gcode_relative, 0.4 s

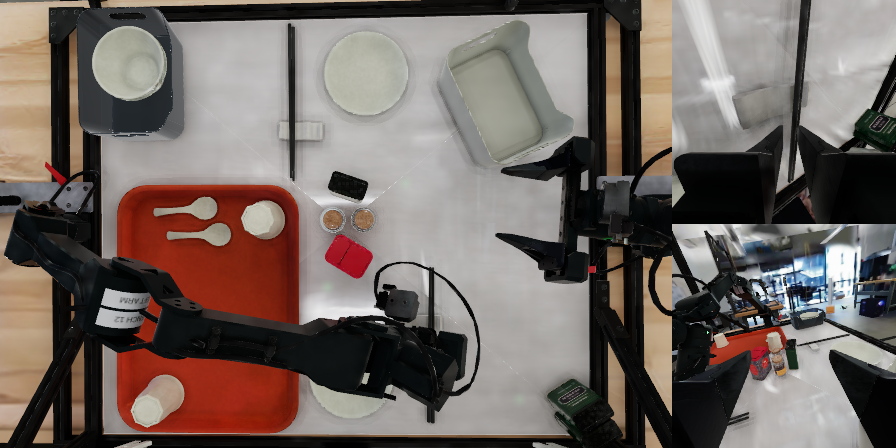R 31 -215 173, 15 99 -6, 97 -16 -17, 79. L -191 -131 28, -20 -52 -83, -3 -84 54, 13. Camera 6 -9 697, 0 3 -100, -1 -100 -3

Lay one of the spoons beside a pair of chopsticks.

T1 G91 G1 X0.0 Y0.0 Z0.0 A0.0 B0.0 C0.0 S79.8
T2 G91 G1 X30.0 Y64.8 Z28.9 A3.1 B-7.7 C-10.2 S23.5
